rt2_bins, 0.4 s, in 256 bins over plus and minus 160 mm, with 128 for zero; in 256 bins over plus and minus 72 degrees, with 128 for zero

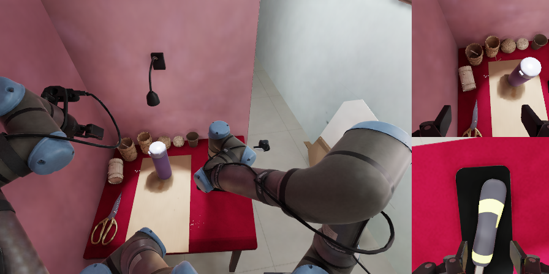R 459 -56 74, 1 -1 -100, -99 13 -1, 56. L 372 363 434, 49 2 -87, 1 -100 -2, 88. Camera -88 -32 937, 67 3 -74, 1 -100 -3

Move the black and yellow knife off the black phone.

0 128 127 114 128 128 118 90 128 128 128 128 128 128 0
